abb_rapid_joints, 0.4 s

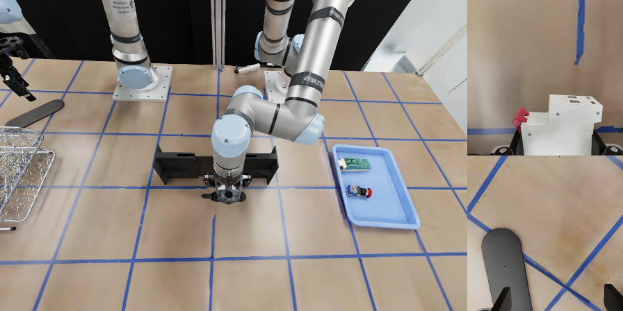R joints 18 -100 127 -117 -89 159, 245 -688 152, 0 0 -100, 78 62 0, 88. L joints -109 -121 -88 -60 90 -18, 588 39 88, 0 0 -100, 0 -100 0, 64. Camera 818 20 709, -50 6 -87, 2 100 6
T_ROB_R: MoveAbsJ [18.4,-99.5,127.0,-117.2,-89.1,159.4], vmax, fine, tool0;
T_ROB_R: g_MoveTo 87.6;
T_ROB_L: MoveAbsJ [-108.8,-121.0,-88.3,-60.3,90.4,-18.4], vmax, fine, tool0;
T_ROB_L: g_MoveTo 64.1;

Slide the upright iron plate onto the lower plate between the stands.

T_ROB_R: MoveAbsJ [12.6,-80.2,121.7,-130.9,-89.2,147.8], vmax, fine, tool0;
T_ROB_L: MoveAbsJ [-111.1,-125.5,-91.7,-52.3,90.4,-21.5], vmax, fine, tool0;
T_ROB_L: g_MoveTo 23.7;
